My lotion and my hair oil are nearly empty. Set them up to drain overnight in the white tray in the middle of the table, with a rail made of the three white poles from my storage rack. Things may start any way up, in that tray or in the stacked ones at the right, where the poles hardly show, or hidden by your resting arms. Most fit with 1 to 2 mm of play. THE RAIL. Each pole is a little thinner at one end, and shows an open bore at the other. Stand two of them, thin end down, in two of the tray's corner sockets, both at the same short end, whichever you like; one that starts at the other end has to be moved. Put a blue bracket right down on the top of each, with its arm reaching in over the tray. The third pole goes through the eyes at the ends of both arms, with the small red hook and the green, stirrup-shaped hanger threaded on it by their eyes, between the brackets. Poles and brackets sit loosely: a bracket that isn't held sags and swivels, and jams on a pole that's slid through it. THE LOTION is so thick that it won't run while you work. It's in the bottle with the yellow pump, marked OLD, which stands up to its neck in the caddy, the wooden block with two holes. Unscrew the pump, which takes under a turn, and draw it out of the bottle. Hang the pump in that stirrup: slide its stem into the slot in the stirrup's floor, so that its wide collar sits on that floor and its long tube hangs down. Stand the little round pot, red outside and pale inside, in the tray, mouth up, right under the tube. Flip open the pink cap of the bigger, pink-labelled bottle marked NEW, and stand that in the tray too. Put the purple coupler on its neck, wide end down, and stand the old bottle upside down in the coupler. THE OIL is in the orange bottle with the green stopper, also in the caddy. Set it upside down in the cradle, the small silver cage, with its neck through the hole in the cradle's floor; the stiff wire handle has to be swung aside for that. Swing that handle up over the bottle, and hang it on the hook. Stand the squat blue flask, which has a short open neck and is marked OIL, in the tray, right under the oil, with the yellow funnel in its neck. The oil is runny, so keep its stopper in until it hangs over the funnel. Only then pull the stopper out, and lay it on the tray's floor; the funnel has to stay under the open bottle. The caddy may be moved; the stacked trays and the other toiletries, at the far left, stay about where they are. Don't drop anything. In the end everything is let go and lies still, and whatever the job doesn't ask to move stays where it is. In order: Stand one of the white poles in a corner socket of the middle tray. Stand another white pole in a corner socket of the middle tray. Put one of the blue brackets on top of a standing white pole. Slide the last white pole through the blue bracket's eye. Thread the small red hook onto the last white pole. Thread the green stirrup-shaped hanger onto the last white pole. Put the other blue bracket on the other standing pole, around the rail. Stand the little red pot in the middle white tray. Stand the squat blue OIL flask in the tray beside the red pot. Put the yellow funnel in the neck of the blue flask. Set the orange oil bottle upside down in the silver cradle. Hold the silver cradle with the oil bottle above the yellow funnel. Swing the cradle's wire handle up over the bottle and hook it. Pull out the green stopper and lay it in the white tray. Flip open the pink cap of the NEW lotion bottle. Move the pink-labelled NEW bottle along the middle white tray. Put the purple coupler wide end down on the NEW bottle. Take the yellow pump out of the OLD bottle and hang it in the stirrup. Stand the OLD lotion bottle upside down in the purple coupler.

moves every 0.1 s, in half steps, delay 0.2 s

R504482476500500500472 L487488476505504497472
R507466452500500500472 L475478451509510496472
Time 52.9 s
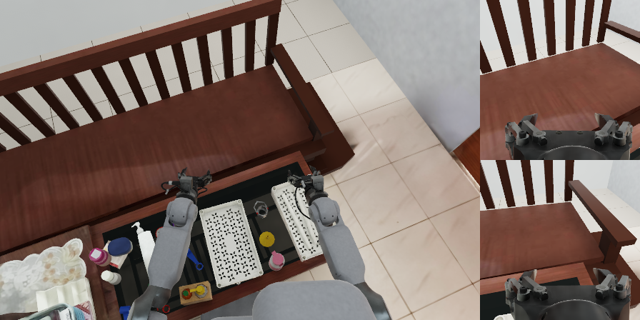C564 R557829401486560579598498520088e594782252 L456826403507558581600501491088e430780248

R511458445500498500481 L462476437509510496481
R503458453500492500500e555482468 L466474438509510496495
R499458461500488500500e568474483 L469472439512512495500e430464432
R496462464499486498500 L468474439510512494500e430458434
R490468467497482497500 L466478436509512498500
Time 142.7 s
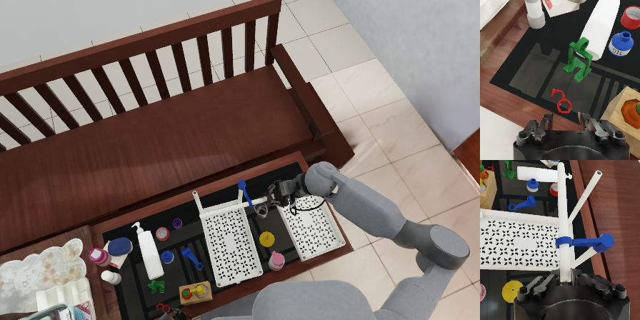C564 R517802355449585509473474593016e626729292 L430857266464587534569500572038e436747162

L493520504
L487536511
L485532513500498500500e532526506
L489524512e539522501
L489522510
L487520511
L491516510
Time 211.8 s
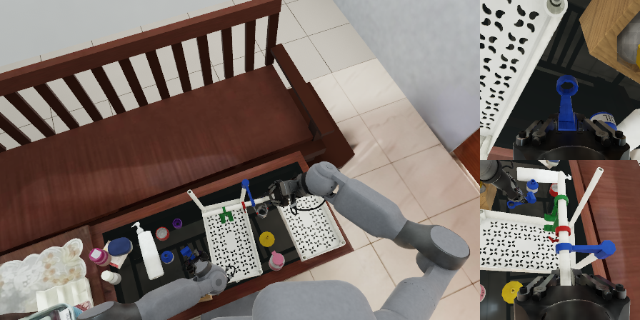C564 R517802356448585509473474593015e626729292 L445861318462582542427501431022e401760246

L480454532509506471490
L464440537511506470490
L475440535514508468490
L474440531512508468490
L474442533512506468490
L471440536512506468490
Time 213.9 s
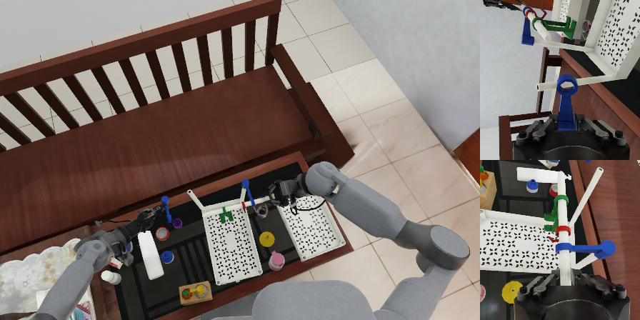C564 R517802356448585509473474593015e626729292 L433804354564533569480594473022e378721232

L539472526515500471490
L536476523514500475490
L531482516511500480490
L516492510505500489490
L512492509504500491490
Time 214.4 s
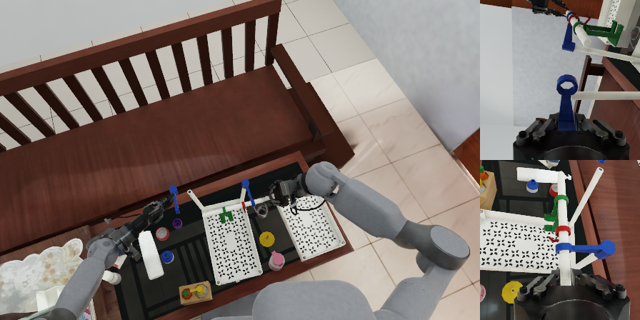C564 R517802356448585509473474593015e626729292 L443796360570508571503599486022e382733235

L512488511506498491490
L517492508504500491490
L513494507504500491490
L511494507504500491490e504506515
L511494507504500493490e502502517
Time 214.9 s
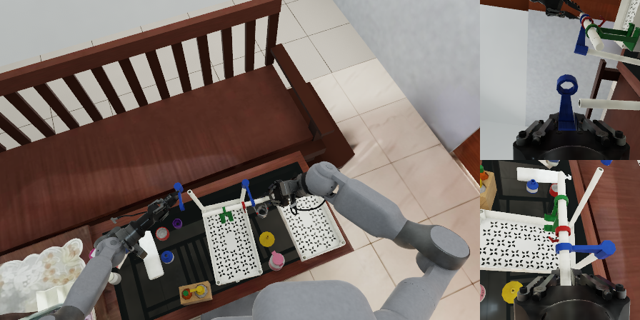C564 R517802356448585509473474593015e626729292 L447794362570500571510599489022e384737237

L511496507503500495490
L511496507503498495490
L507500504
hold
hold
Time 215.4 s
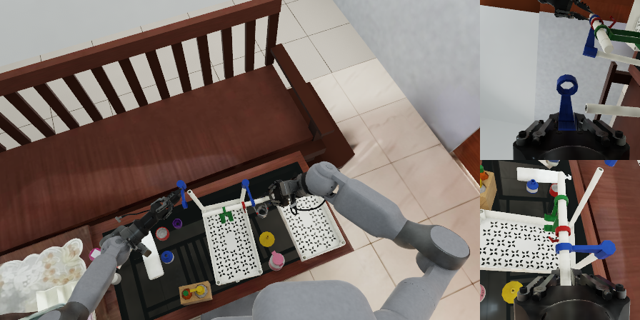C564 R517802356448585509473474593015e626729292 L449792363570494571516598493022e385739239

hold
L508502494
L518504486
L525504481
L523504481500500502490
L518504484
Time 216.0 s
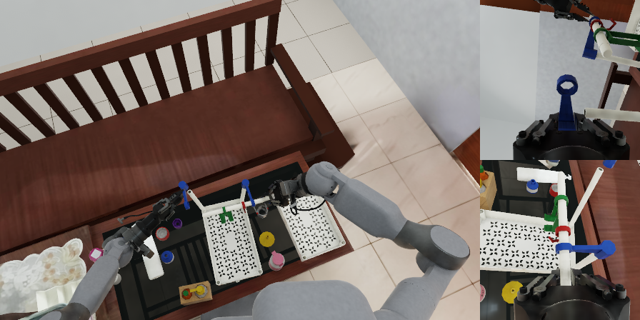C564 R517802356448585509473474593015e626729292 L452792362570494571516598493022e385739239

L518504486
L510504492e497490505
L505504495e496490507
L500504500
L500504502
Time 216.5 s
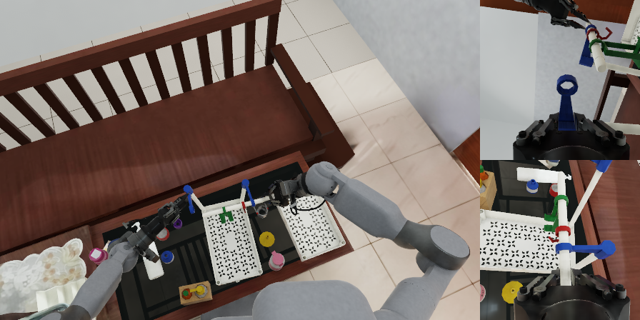C564 R517802356448585509473474593015e626729292 L456794359570494572515599493022e384738238

L500508502
L500508500
L500510500
L502514500
L502516500
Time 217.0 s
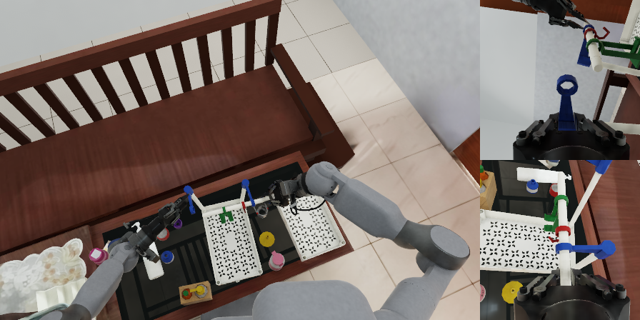C564 R517802356448585509473474593015e626729292 L456795359570494572515599493022e385739239

L502514500
L500508500
hold
hold
hold
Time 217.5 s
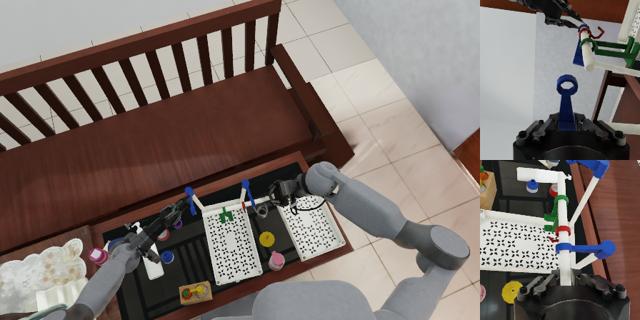C564 R517802356448585509473474593015e626729292 L456798359569494572515599493022e386741239

R497498497499502504490 L502508500
R491496496498504510490 L502514500
R495498497498502508490 L502518500
L501516502500500502490
L507508498501506506490
L512502495504510509490
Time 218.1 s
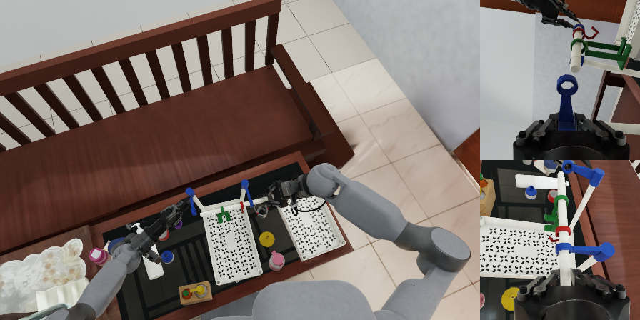C564 R515802355444583508475474593015e627730291 L457801359570495571515599493022e387742240

L510498494504508507490
L508500494502508507490
L510500492502510507490e496486517
L510498494504510507490e495486519
L505500495502506507490
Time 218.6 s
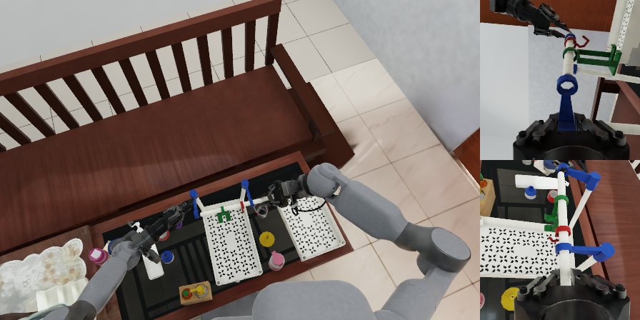C564 R516802355444583509475474593015e627730291 L460801357576497565508600495022e387742242

hold
hold
hold
hold
hold
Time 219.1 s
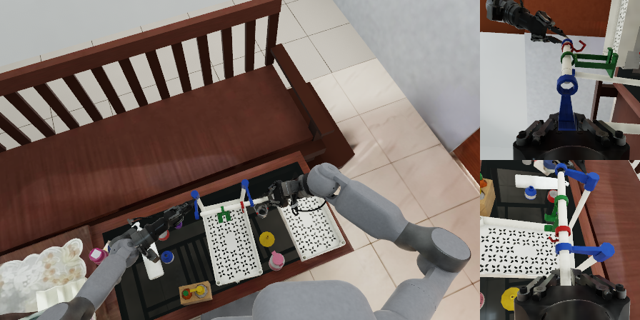C564 R516802355444583509475474593015e627730291 L461801356578499563505600496022e386740243

hold
L500500500501498502490
L500502500
L507502498500494502490
L510502500497490503490
L516498500497492503490
L514498501499492504490
R490500498 L508498500501494502490
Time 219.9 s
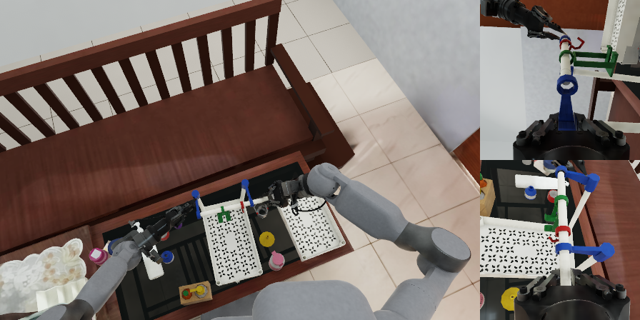C564 R516802355444583509475474593015e627730291 L462802357574501567503600495022e385739242

R479500495 L505500497
R471500491
R473500491 Le497492505
R481502493 Le497492505
R489502495
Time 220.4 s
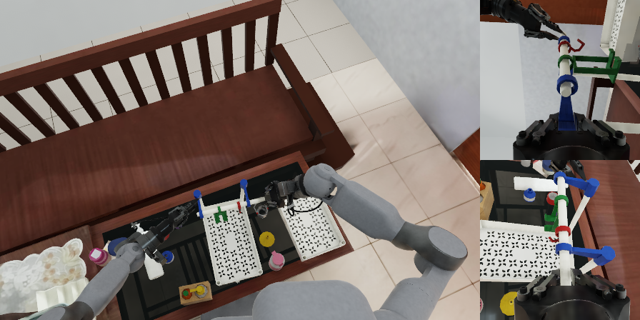C564 R512801354444583509476474593015e626731292 L463802357572502569502600495022e385738241

R489500495
R485500494
R481500493
R483500494
R490500498
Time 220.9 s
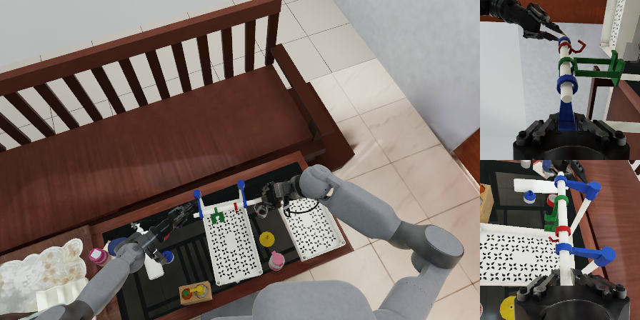C564 R509802354444583509476474594015e624732293 L463802357572502569501600496022e385738241

R494500499
hold
hold
hold
hold
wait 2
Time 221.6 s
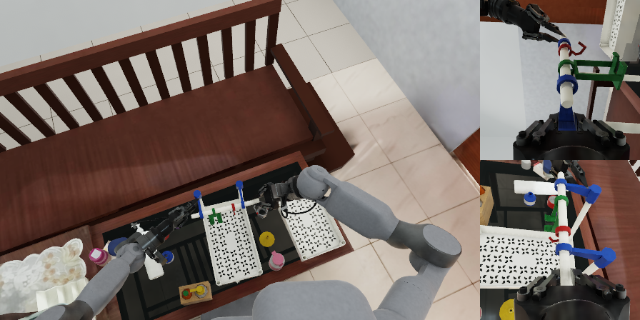C564 R508802353444583509476474593015e623732294 L463802357572502569501600496022e385738242

hold
L500498500500500500518
L500498500500500500518
L500500500500500500515
L498500500500500500505
L498500501
L498502501
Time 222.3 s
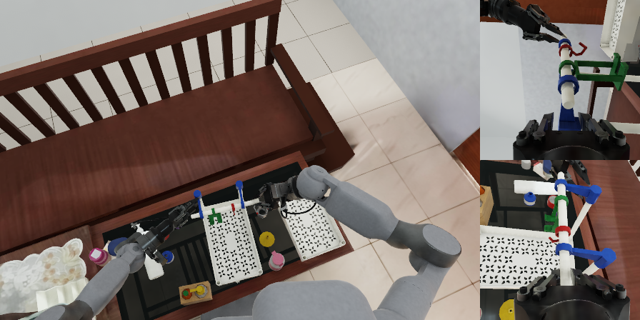C564 R507802353444583509476474593015e623732294 L463801357572502569502600496039e384737241

L500502500
L487500487
L475500475
L460504461
L456504452
R500504498 L473506469
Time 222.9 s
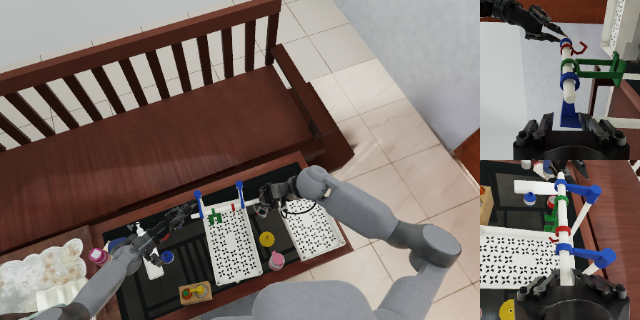C564 R507802353444583509476474593015e623732294 L458801354572501569502600497039e383735240

R501506494 L495506488
R502510492 L505502497
R504510493 L505500497
R505508495500500500520 L505500497
R503504497500500500520 L503502497
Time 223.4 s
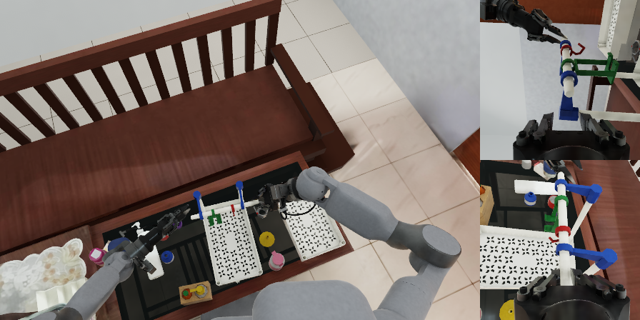C564 R507803352444583509476474593015e623732293 L454801350572502570501600496039e382732238

R502502499498500500516
R504502499498502500505
R504502499
hold
hold
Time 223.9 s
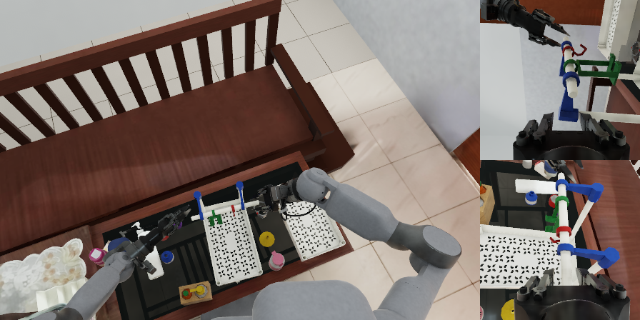C564 R508803352444583509476474593034e624732293 L455801350572502569501600496039e382732238

R513484499
R521472499
R516474502
R513478499
R513480497
R514478501
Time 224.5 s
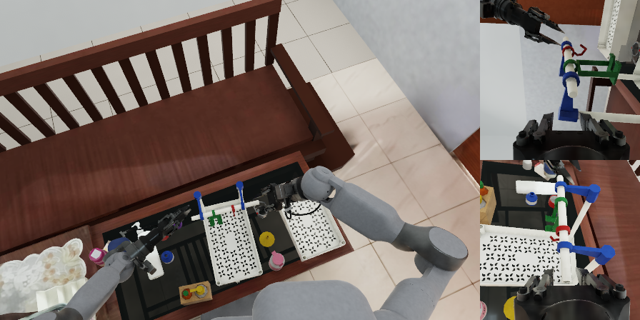C564 R511799351444583508476474594034e626731291 L455801349572502569501600496039e382732238

R511482498
R509484498
R508484500
R508484500
R508486500
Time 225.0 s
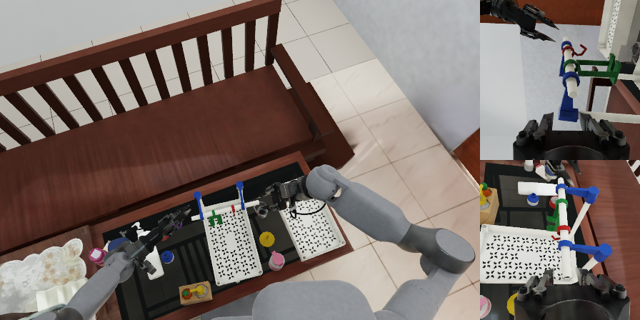C564 R514796351444583508476474594034e628728290 L455801349572502569502600496039e382732238

R504490499
R502494500
hold
hold
hold
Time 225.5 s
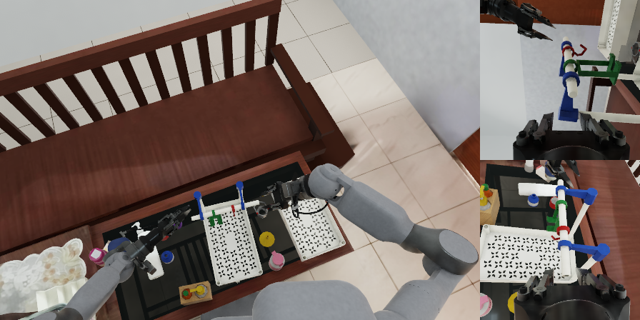C564 R515793351444583509476474594034e629727289 L455801349572502569502600496039e382731237

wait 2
L490518498490496514531
L479536495483492527531
L473532491483490529521
L478534489483490529506
L480534487483490529500
L480534489483490529500
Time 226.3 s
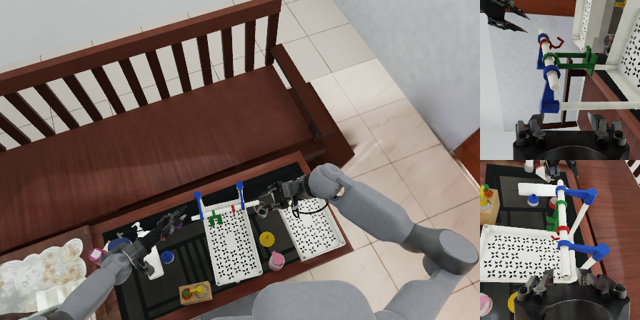C564 R515793351444583509476474594034e629727289 L449811348564526572481597482069e379724235

L482534491483490529500
L481532493483490529500
L479530493485490529500
L479530495485490529500
L481530493483490529500
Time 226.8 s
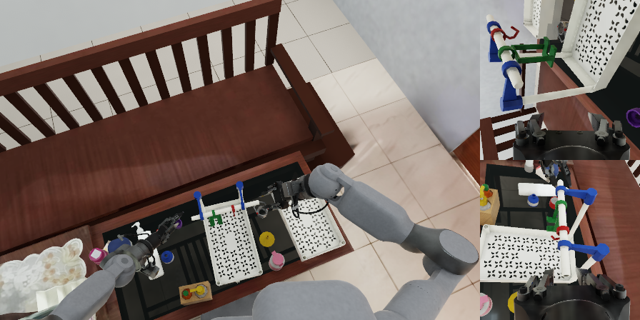C564 R515793351444583509476474594034e629727289 L443822345547552571460585465069e377717233

L481528495483490529500
L483530496485490529500
L484530498485490529500
L484532496483490527500
L482530498485490527500
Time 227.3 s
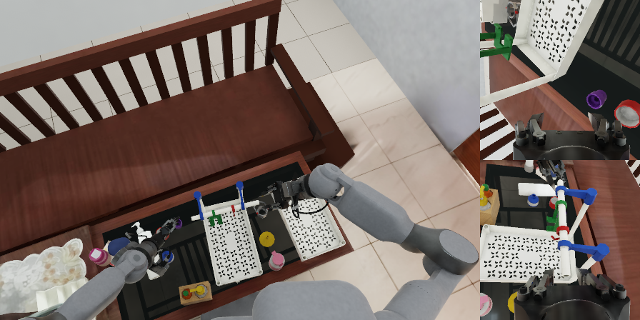C564 R515793351444583509476474594034e629727289 L434834342519575563442560445069e378720235

L482532498485490529500
L484534496483490529500
L482534498483490527500
L476534498485490529500
L485520503492494517500
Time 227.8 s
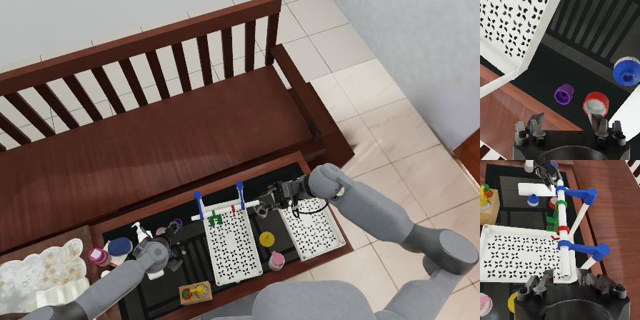C564 R515793351444583509476474594034e629727289 L428843339495586551435536433069e381729242

L491518502493494513500
L476522498489492520500
L488522499489494518500
L491510502496496509500
L489508503496496507500
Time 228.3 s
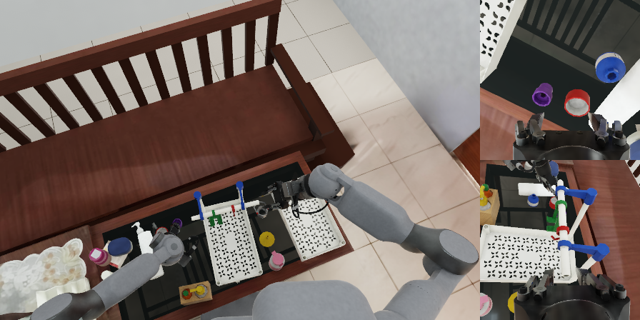C564 R515793351444583509476474594034e629727289 L423850337474588540434514426069e386738250

L485510501495494511500
L491512502495494511500
L492512500496496509500
L489510502496496509500
L487510501494496509500
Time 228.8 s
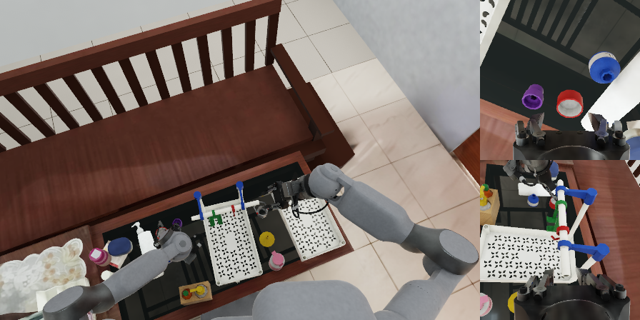C564 R515793351444583509476474594034e629727289 L421853336466587535436506423069e390742254

L493506504497498505500
L493500504
L496498501
L498498501
L498498501
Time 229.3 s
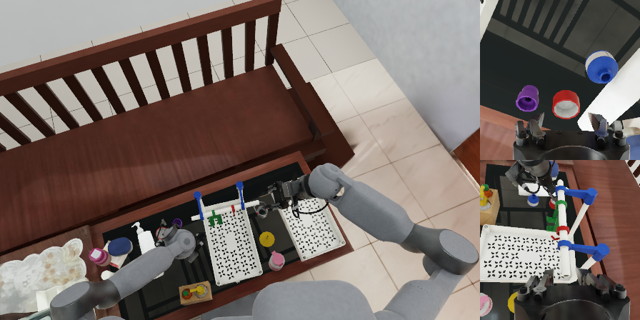C564 R515793351444583509476474594034e629727289 L420854336462587532437501422069e392745257

L497498503
L497498503
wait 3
L490518506
L485532513
L484532506
L487530503
L491528502
